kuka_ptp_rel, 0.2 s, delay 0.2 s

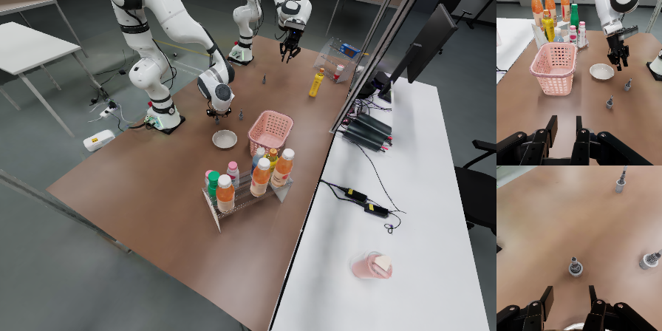R joints 14 -1 -11 -151 31 121 -152, 304 -406 121, -40 40 -82, 73 68 -2, 49. L joints -26 12 -11 -112 -66 139 98, 525 33 343, 6 -80 -60, -100 -8 1, 28. Camera 844 -1156 876, -22 55 -81, 88 46 7

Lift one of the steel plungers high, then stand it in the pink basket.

R: GRIP(49.5)
L: PTP_REL {A1 -0.08, A2 -0.17, A3 -0.01, A4 -0.32, A5 -0.45, A6 0.36, A7 0.38}
